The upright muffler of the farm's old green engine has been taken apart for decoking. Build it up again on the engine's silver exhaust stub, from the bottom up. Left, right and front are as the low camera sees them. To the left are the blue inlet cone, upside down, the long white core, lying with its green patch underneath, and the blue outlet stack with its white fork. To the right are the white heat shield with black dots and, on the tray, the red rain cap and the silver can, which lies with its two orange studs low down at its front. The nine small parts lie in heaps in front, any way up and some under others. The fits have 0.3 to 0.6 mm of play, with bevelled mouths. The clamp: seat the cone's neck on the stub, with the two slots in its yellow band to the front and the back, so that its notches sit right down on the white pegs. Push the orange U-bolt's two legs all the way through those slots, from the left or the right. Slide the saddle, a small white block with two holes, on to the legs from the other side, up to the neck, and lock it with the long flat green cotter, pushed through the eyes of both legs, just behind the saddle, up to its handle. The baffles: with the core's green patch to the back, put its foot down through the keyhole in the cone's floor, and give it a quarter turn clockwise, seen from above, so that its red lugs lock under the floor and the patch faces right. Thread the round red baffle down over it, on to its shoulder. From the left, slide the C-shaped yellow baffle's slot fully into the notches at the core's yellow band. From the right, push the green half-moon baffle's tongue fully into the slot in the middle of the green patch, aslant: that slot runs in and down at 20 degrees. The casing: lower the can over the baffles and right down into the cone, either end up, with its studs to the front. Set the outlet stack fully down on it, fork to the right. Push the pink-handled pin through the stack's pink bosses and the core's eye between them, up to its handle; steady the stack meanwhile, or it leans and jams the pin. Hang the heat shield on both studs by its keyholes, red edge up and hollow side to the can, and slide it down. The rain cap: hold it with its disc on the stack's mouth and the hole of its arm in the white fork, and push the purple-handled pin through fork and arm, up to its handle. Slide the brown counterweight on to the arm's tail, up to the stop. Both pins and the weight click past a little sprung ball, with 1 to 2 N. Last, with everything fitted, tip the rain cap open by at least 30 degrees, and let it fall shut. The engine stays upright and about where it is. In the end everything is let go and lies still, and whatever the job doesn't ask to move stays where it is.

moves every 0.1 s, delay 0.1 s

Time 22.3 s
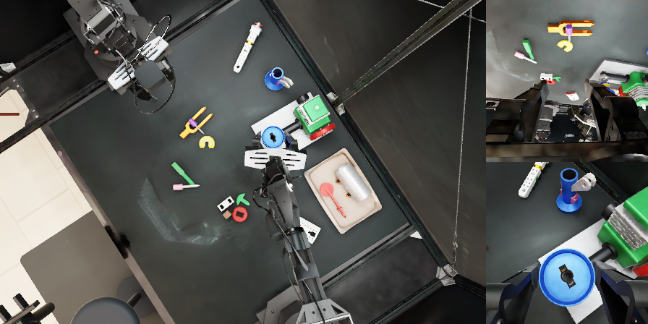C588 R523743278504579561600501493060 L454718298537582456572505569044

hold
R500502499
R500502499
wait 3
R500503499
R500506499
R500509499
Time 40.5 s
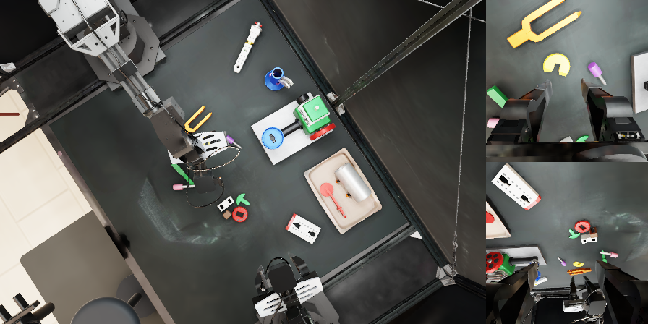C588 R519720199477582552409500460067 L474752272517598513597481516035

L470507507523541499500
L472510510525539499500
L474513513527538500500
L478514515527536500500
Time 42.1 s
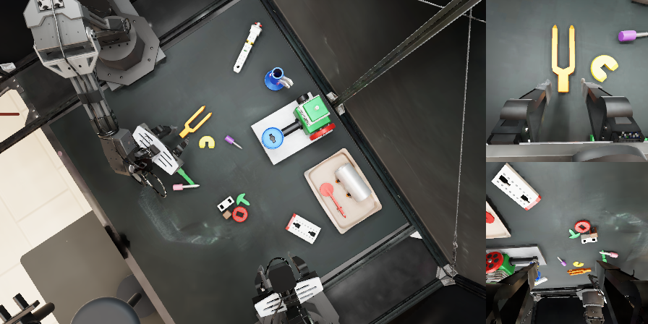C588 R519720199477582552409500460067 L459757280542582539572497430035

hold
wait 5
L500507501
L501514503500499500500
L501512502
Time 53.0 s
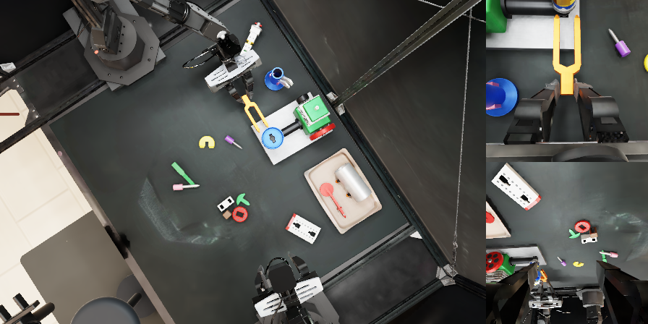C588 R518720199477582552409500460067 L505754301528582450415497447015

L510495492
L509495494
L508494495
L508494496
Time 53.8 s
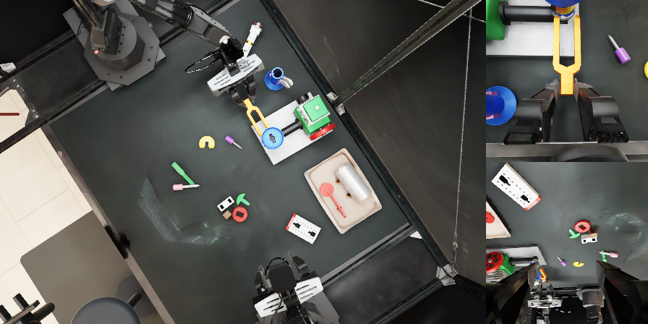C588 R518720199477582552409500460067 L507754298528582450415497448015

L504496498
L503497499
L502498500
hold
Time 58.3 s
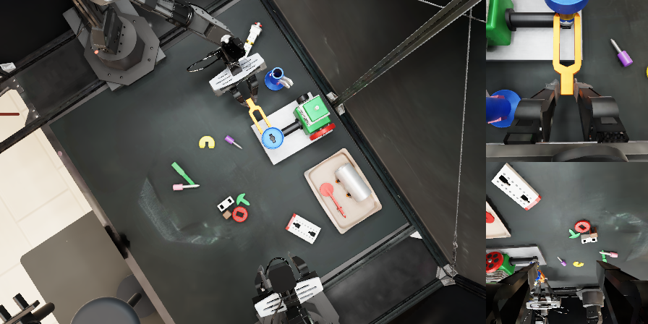C588 R518720199477582552409500460067 L508753299529581450415499448015

hold
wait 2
L496500505500499501490
L492500509499499502490
L483500509493493508490
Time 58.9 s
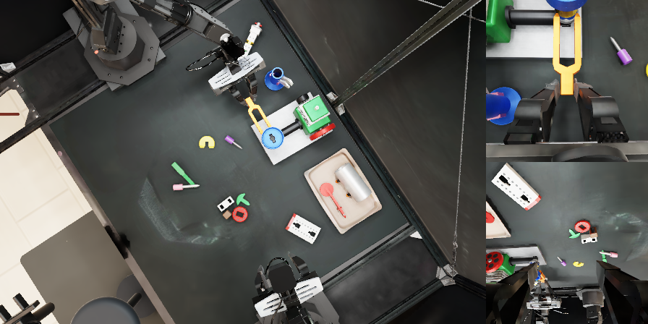C588 R518720199477582552409500460067 L507753300529581449415497448015

L475501507488487515490
L468498500482481523490
L465495495477477528490
L466491491474475530490
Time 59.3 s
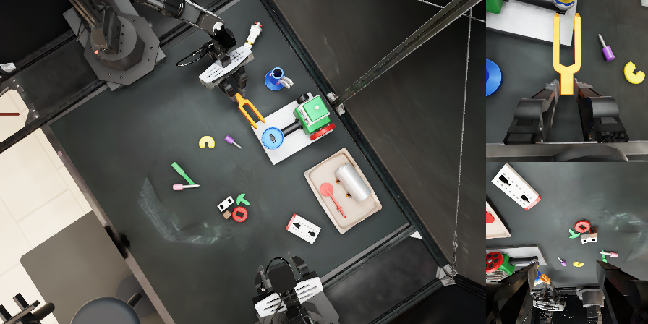C588 R518720199477582552409500460067 L497752301521577439431467435015

L468487490473474531490
L471483489472475531490
L474480489471475531490
L478476490470476532490
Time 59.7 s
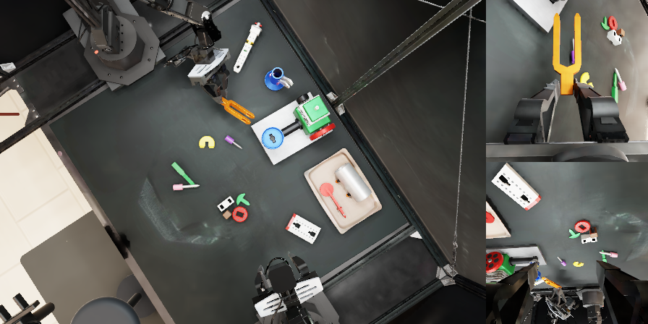C588 R518720199477582552409500460067 L486747299517560422471427437015

L482473491469476531490
L485471493470478529490
L489471496471480527490
L493478498477486520490
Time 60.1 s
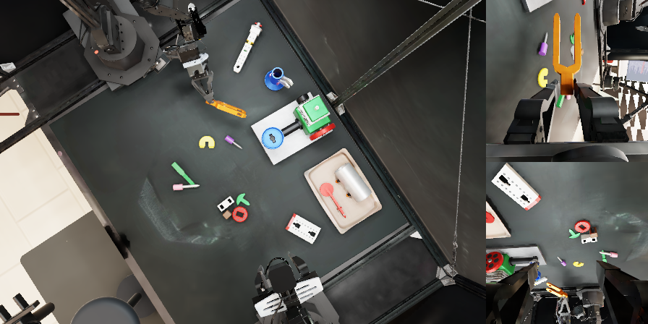C588 R518720199477582552409500460067 L480737296523537410514407465015

L496486499484491514490
L497493499491495509490
L499498499495497506490
L499500499497499504490
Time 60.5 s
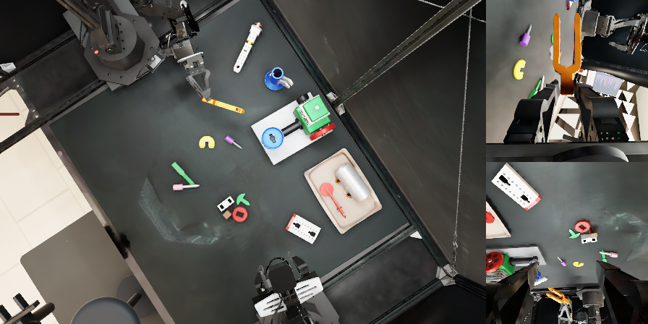C588 R518720199477582552409500460067 L479733296527529408525406478015

L498501499497499504490
L499502499498499504490
L499502499498499504490
L499502500498500503490
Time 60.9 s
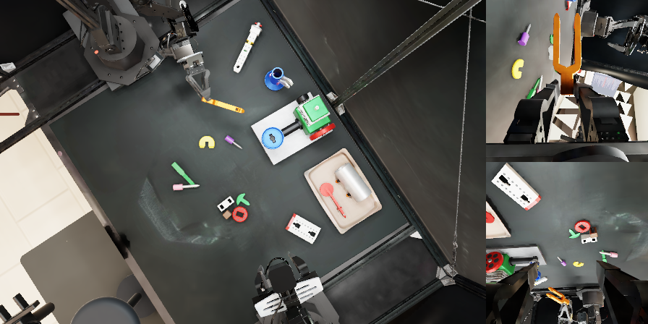C588 R518720199477582552409500460067 L479733296527528408526406479015

hold
hold
hold
hold
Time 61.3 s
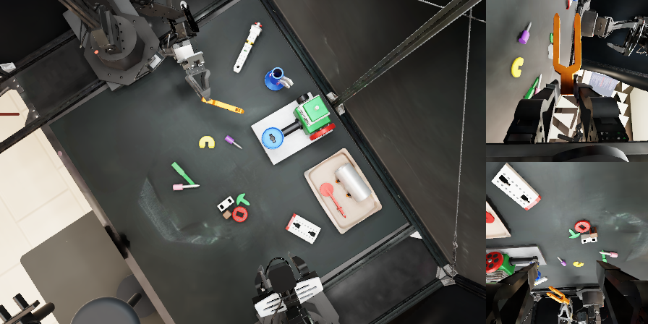C588 R518720199477582552409500460067 L479734296526527407528406480015

hold
L499509499508505494490
L499518498517511487490
L503525500525518478490
L506528501529522473490
L511528505530524470490
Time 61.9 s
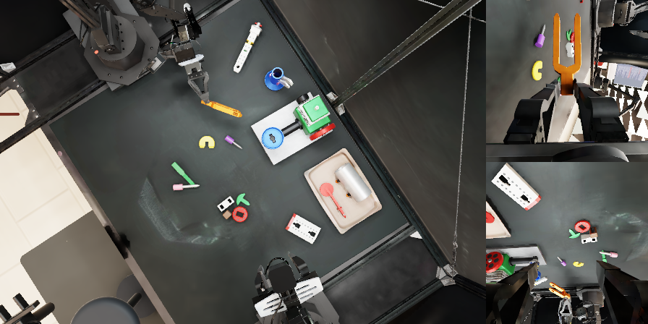C588 R518720199477582552409500460067 L479742297519545413504411455015

L514526507530525469490
L521521510529525468490
L524518511529526468490
L528514512528527468490
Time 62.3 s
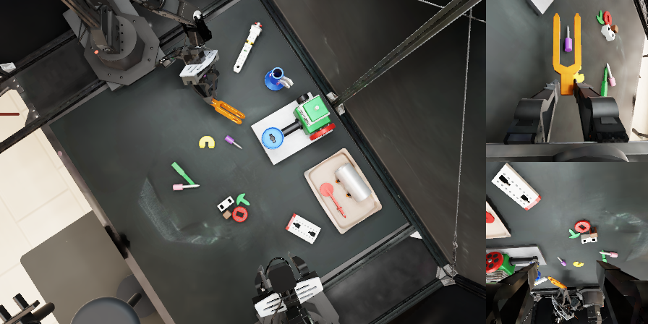C588 R518720199477582552409500460067 L482750299515565426464434435015

L532510512527527467490
L534505510525526468490
L536500509524525469490
L530496505518519476490
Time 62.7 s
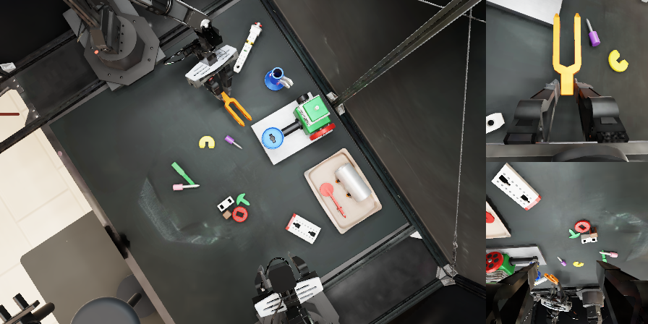C588 R518720199477582552409500460067 L492755304522581445423480439015

L524495502512513483490
L517493500507508490490
L512494499504505493490
L510493498502503495490
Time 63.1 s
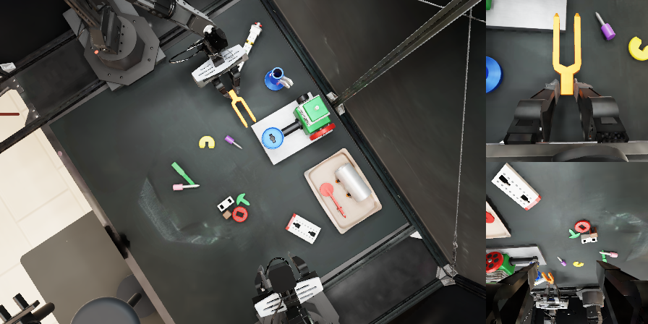C588 R518720199477582552409500460067 L496755305525583451416494446015

L509494498501502495490
L509493498501502495490
L508494498501502496490
L507494498501502496490
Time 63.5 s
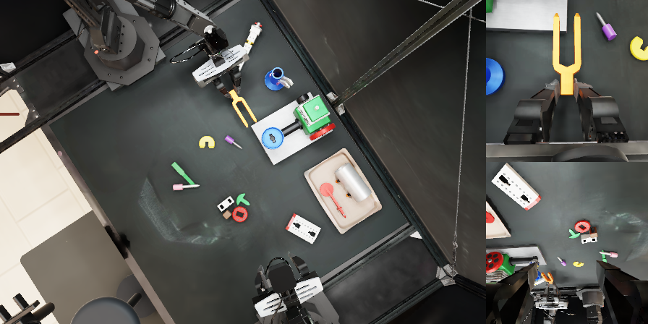C588 R518720199477582552409500460067 L497754305527583451416495447015

L504496499501502497490
L503497500
L502498500
L502498500
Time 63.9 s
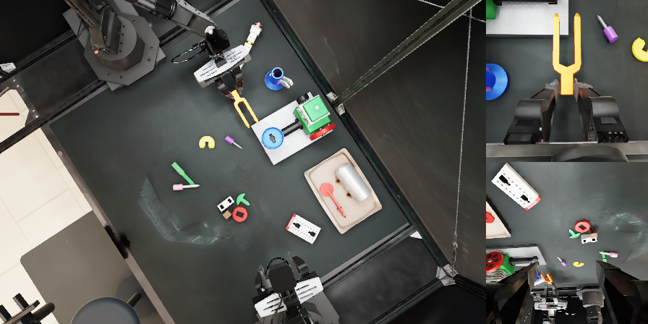C588 R518720199477582552409500460067 L498754304528583451415498448015

hold
hold
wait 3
L508500498
L516501496
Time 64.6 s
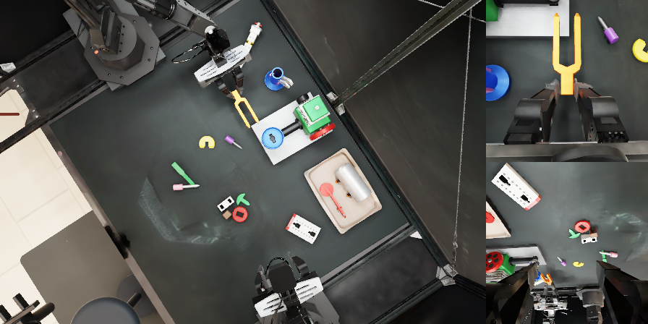C588 R518720199477582552409500460067 L499753304529582451414499448015

L512503496
L511504496499499502490
L511504496
L510505495
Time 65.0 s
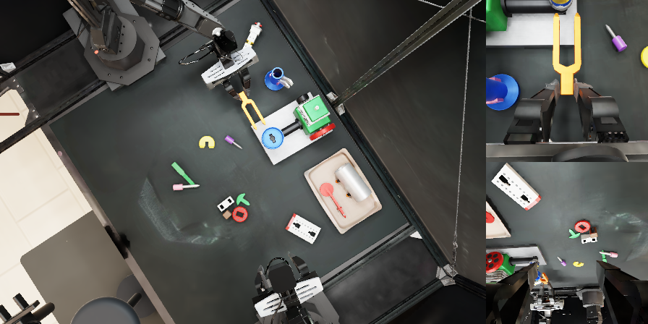C588 R518720199477582552409500460067 L503753303529582451414499448015

L508504494
L506504494
L505503494
L504503494
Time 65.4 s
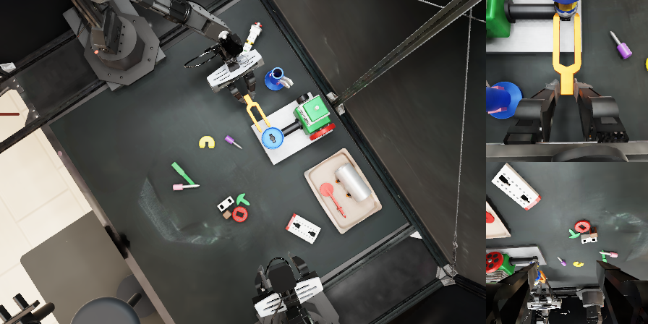C588 R518720199477582552409500460067 L507753300528582450414498448015

L504503493
L502503495
L501503497
L501503498
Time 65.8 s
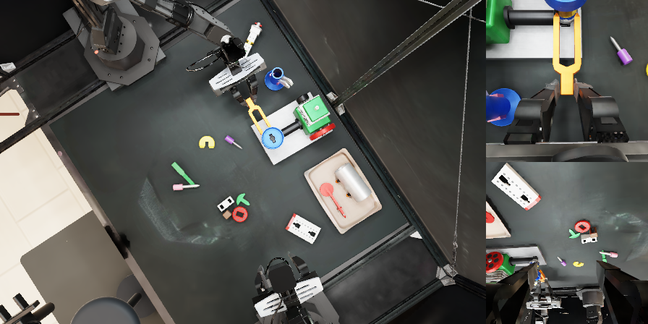C588 R518720199477582552409500460067 L508753299528582450414498449015

L501503499
L500503500
L499503500
L499503500
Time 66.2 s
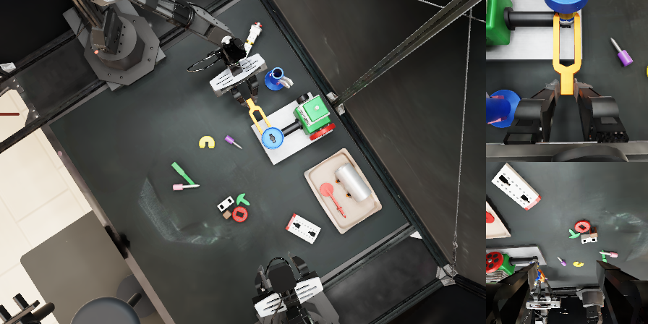C588 R518720199477582552409500460067 L508753298528582450414498448015

L499503500
L500503500
L500502500
hold
hold
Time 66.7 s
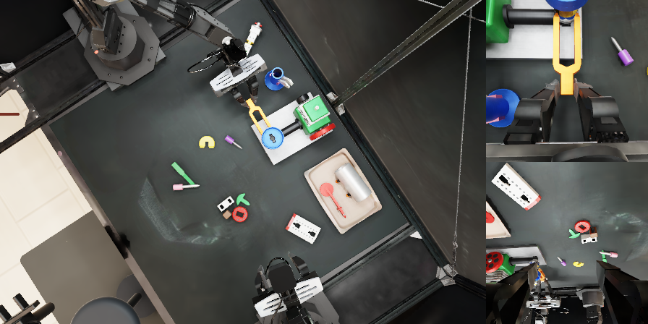C588 R518720199477582552409500460067 L508754298528582451415497448015

hold
L501500499
L501500498
L502500496
L503500496
L503500495
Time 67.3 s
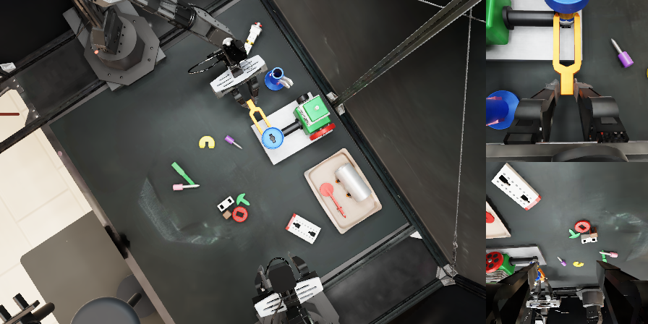C588 R518720199477582552409500460067 L509754297528582450415497448015

L503500496
L501500496
L501500498
hold
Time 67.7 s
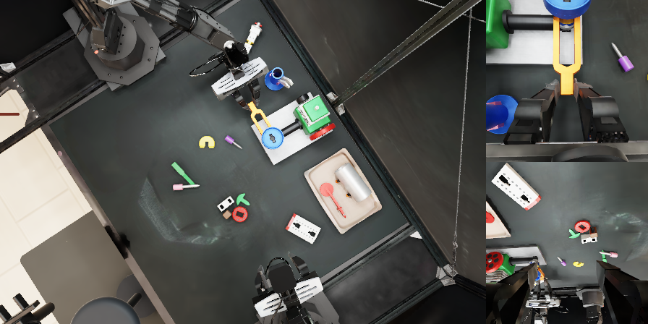C588 R518720199477582552409500460067 L509754296528582451415497447015

hold
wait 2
L501499497
L502499495
L504499493
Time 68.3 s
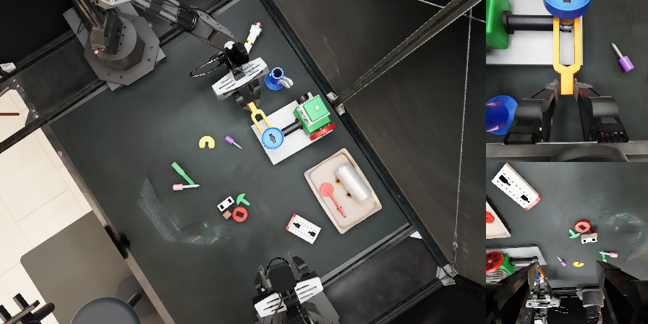C588 R518720199477582552409500460067 L510754295528582451415497448015

L504499493
L503499495
L504498495
L504497495
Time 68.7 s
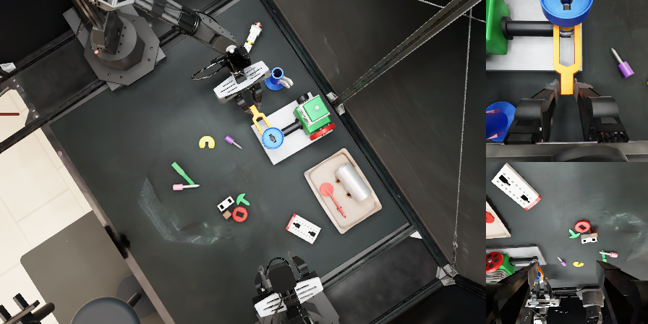C588 R518720199477582552409500460067 L511754293527583451415497448015

L503497495
L503498496
L502498497
L501498498
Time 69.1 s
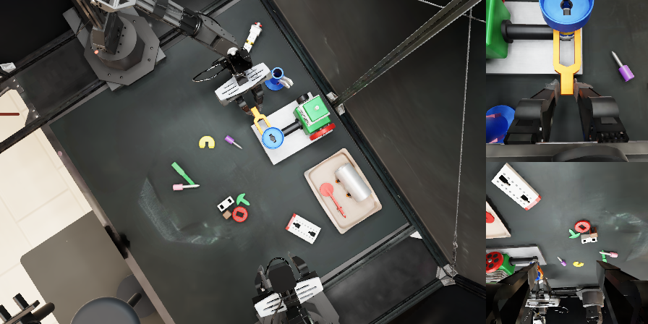C588 R518720199477582552409500460067 L511754292527583451415497448015

L501498499
L501498499
L501498499
L501498499
L501498499
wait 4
L502499498
L503499495
L504500493
L504501493
L503501494
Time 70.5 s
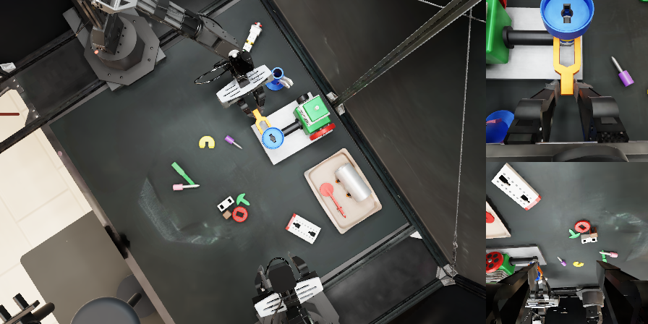C588 R518720199477582552409500460067 L513753290528582450415497448015

L503501493
L504502492
L504501493
L503501494
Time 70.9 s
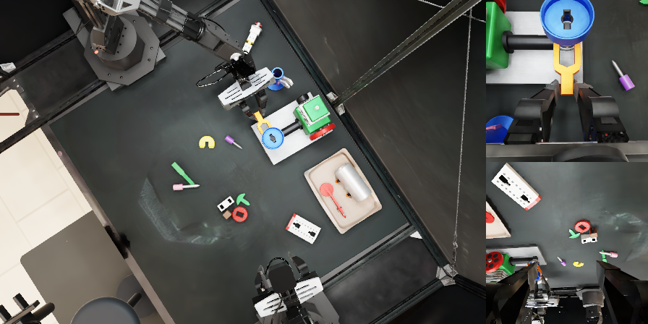C588 R518720199477582552409500460067 L514753289528582450415497448015

L502501496
L501500496
L500501497
L500501498
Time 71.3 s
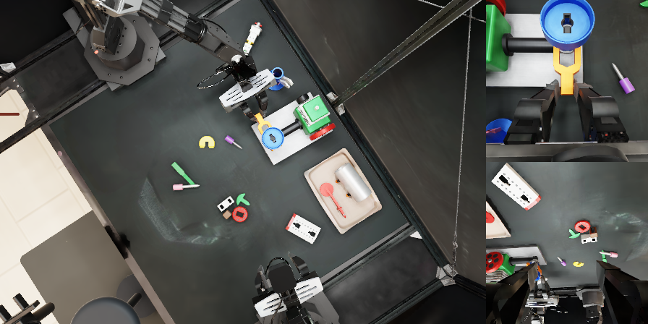C588 R518720199477582552409500460067 L514753288528582451415497448015

L500501498
L500501498
hold
hold
hold
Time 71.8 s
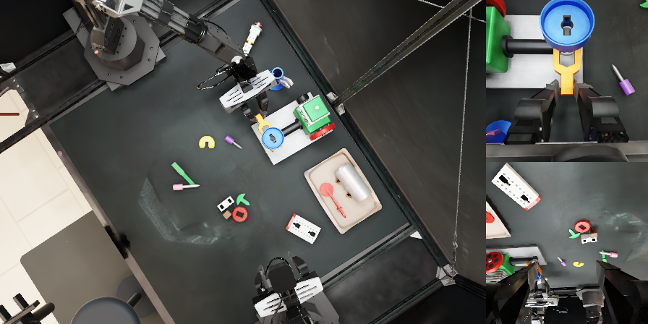C588 R518720199477582552409500460067 L514753287528582450415497448015

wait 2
L501501498
L502501496
L504500493
L504501492
L505500492
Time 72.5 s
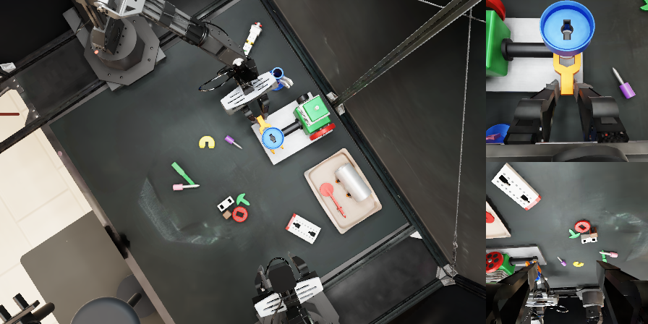C588 R518720199477582552409500460067 L515753286528582451415497448015

L504501492
L503500493
L503500494
L504501493
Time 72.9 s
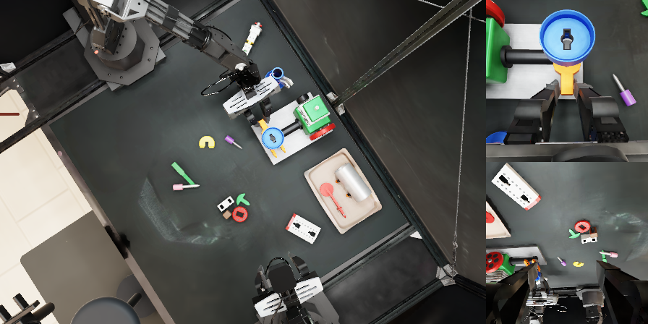C588 R518720199477582552409500460067 L517753283528582451415497448015

L503500494
L502501495
L501500497
L501500497
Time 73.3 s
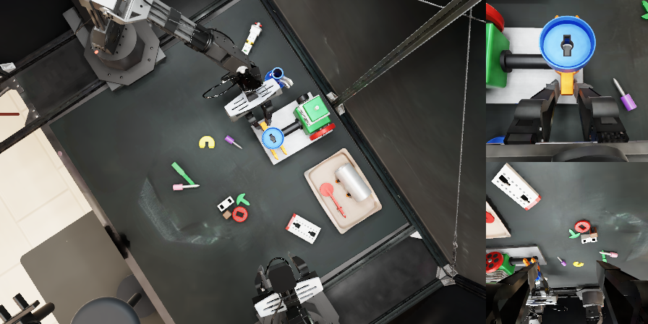C588 R518720199477582552409500460067 L517753282528582451415497448015

L501500497
L501500497
L501500497
L501500497
L501500497
L500500497
L501500497
L501500497
L501500497
L501500497
L501500497
L500500497
L501500497
L501500497
R491507516503499500500 L501500497
R481514531506497501500 L501500497
R470527543508495502500 L501500497
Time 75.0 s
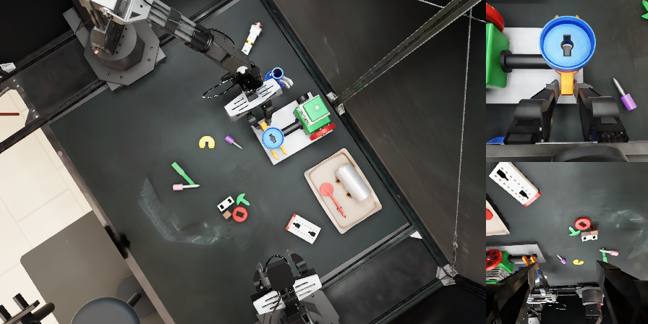C588 R516721205476580555409501458067 L517753282528583451415497448015

R464534549510493503500 L501500497
R462541547511492503500 L501500497
R462544542511491504500 L500500497
R463546532511490506500 L501500497
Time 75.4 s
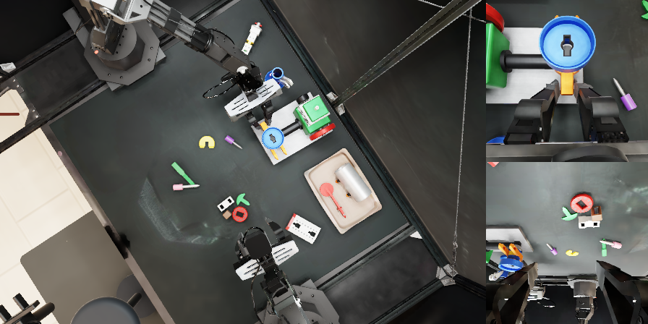C588 R503735222468572562413503451067 L517753282528583451415497448015

R464547524510490507500 L501500497
R469544514510491508500 L501500497
R473541506508492508500 L501500497
R481528501506494507500 L501500497
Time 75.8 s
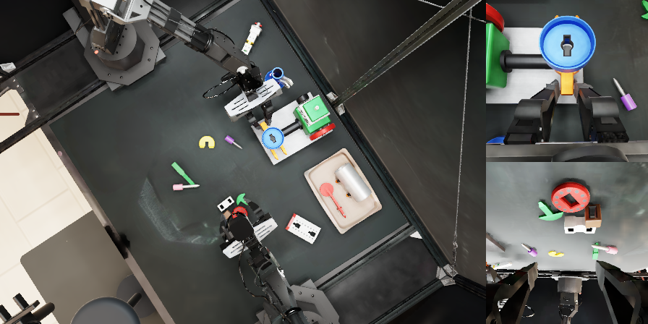C588 R492749229456562565418502443067 L517753282528583451415497448015

R488518497504495505500 L501500497
R494508495503497502500 L501500497
R498503495 L501500497
R500500496 L501500497
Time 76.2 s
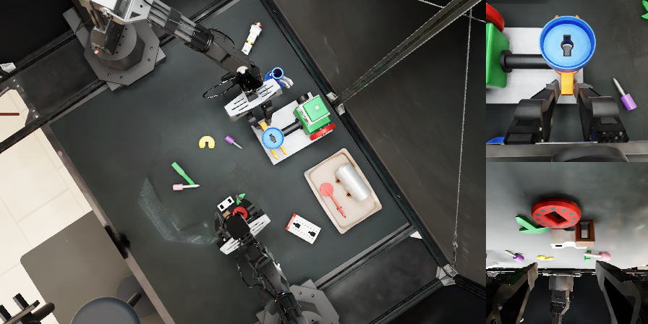C588 R488755230450557565421500439067 L517753282528583451415497448015

R499500495 L501500497
R499499495 L501500497
R499500495 L501500497
R500499496 L501500497
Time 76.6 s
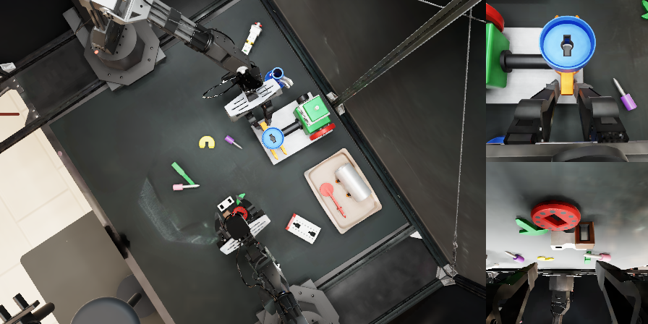C588 R488756229450557565421500439067 L518753282527583451415497448015

R500498497 L501500497
R499497500 L501500497
R500497500 L501500497
R500498500 L501500497
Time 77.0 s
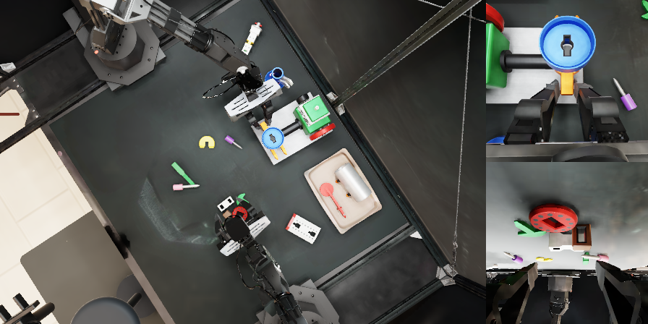C588 R488756228450557565421500439067 L518753282527583451415497448015

L501500497
L501500497
L501500497
R499506502 L501500497
R497512503 L501500497
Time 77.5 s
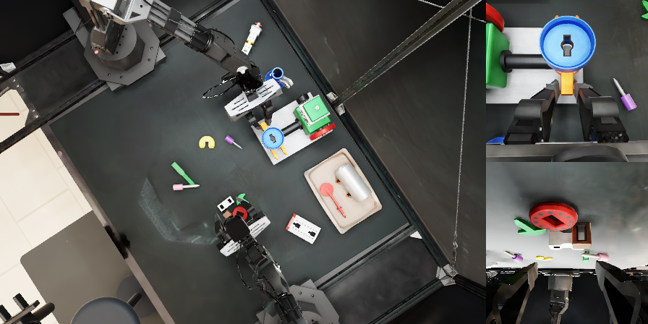C588 R488755228449556565421501438067 L518753282527583451415497448015

R498512503 L501500497
R498511504 L501500497
R497511504 L501500497
R497512505 L501500497
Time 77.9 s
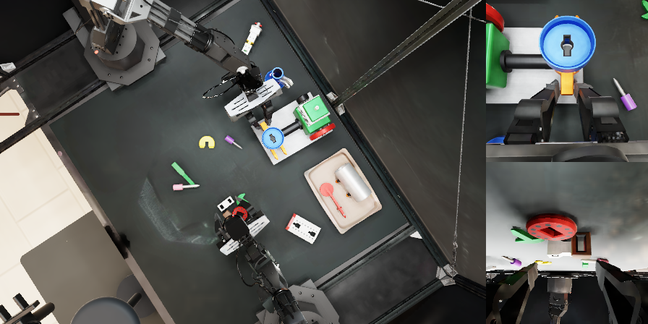C588 R487760229449557565421501438067 L518753282527583451415497448015

R498508505 L501500497
R497507505 L501500497
R497507505 L501500497
R497509505 L501500497
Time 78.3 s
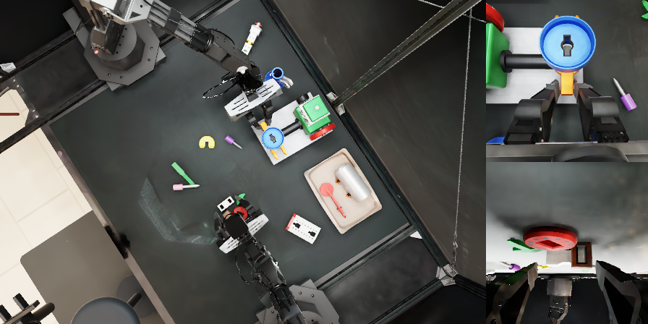C588 R487762229450557565421501438067 L518753282527583451415497448015

R498507504 L501500497
R498506504 L501500497
R498505504 L501500497
R498503504 L501500497
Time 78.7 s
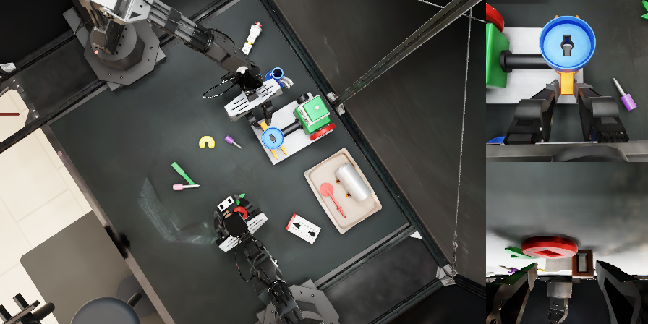C588 R486764230449557565421500438067 L518753282527583451415497448015

R498502503 L501500497
R499501503 L501500497
R499501503 L501500497
R498501503 L501500497
R499502502 L501500497
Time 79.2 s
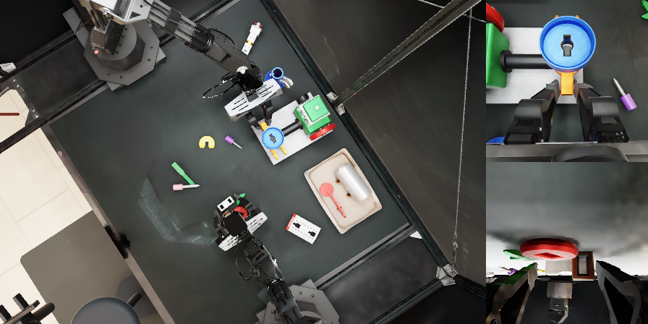C588 R486764230450557565421500438067 L518753282527583451415497448015

L501500497
L501500497
L501500497
L501500497
L501500497
L501500497
L501500497
R500500500499500501460 L501500497
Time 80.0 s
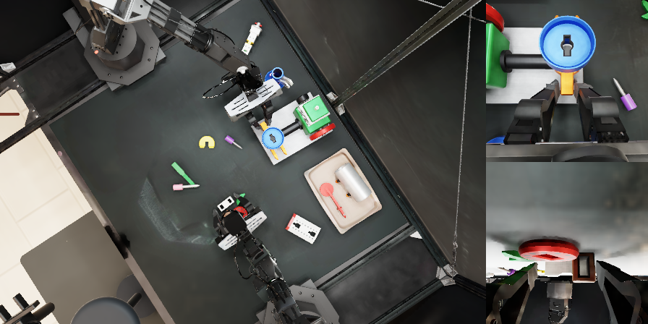C588 R486765231450557565421500438067 L518753282527583451415497448015

R500500500499500501460 L501500497
R501500500500500500460 L501500497
R502500501500501500460 L501500497
R501500501500501500460 L501500497
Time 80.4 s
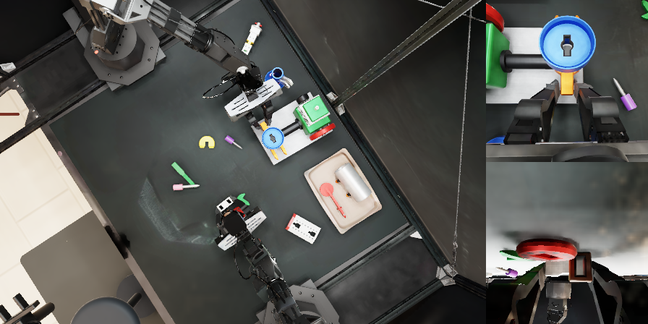C588 R486764230449557565421500438045 L518753282527583451415497448015

R501500500500500500460 L501500497
L501500497
L501500497
L501500497
